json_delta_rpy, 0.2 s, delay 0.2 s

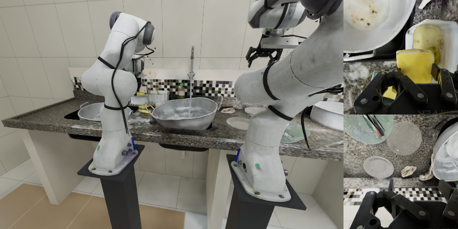R 345 -358 573, 46 1 -89, 0 100 1, 88. L 669 490 319, 14 14 -98, 99 0 14, 60. Camera -538 -53 628, 91 17 -37, 18 -98 0

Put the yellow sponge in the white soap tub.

{"left": {"position": {"x": 11.7, "y": 2.8, "z": -15.4}, "rotation": {"roll": 0.8, "pitch": 0.3, "yaw": -0.4}, "grip": 0.23}}
